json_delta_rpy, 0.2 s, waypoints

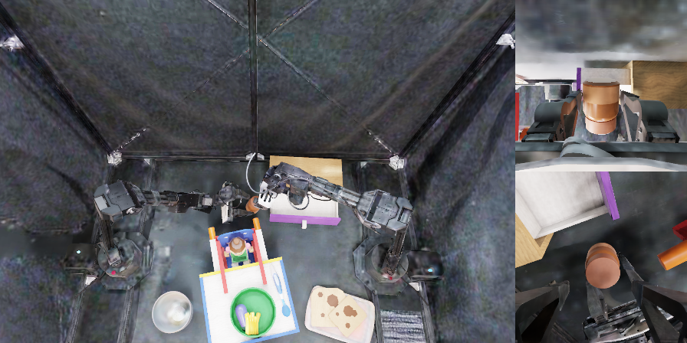R 202 -23 150, -2 26 -97, -93 35 11, 63. L 199 12 72, 6 -91 -40, 100 6 0, 51. Camera -231 -23 1260, 43 1 -90, 2 -100 0

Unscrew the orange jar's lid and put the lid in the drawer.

{"right": {"position": {"x": -2.1, "y": 1.0, "z": -0.1}, "rotation": {"roll": -0.4, "pitch": 0.3, "yaw": -0.4}, "grip": 0.98}, "left": {"grip": 0.16}}
